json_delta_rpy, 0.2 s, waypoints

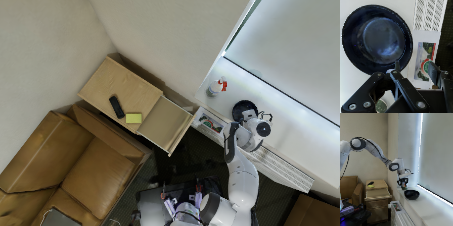R 521 -467 195, 15 -14 -98, -71 67 -21, 51. Camera 491 28 1373, 15 -4 -99, -19 -98 1

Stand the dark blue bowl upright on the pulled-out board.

{"arm": {"position": {"x": -1.1, "y": -3.4, "z": -9.1}, "rotation": {"roll": -0.1, "pitch": 0.0, "yaw": 0.1}}}
